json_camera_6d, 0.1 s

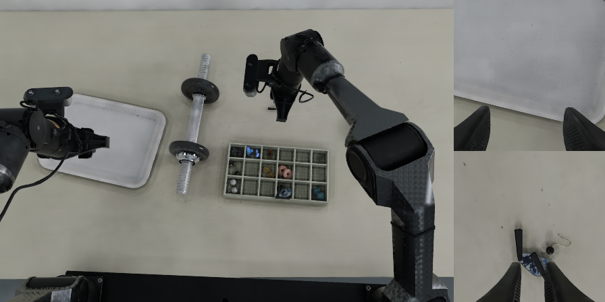R 121 -127 902, -4 24 97, 13 -96 24, 17. L -294 -10 765, 1 10 99, 100 1 -1, 50. Camera 855, -1 -36 -93
{"right": {"position": [0.121, -0.127, 0.902], "rotation": [-0.991, -0.133, -0.010, 0.127, -0.963, 0.240], "gripper": 0.017}, "left": {"position": [-0.294, -0.010, 0.765], "rotation": [0.008, -0.995, 0.100, 1.000, 0.007, -0.010], "gripper": 0.050}}

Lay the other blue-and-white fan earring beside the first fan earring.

{"right": {"position": [0.109, -0.117, 0.920], "rotation": [-0.992, -0.125, 0.007, 0.122, -0.955, 0.271], "gripper": 0.016}, "left": {"position": [-0.294, -0.010, 0.765], "rotation": [0.008, -0.995, 0.100, 1.000, 0.007, -0.010], "gripper": 0.050}}
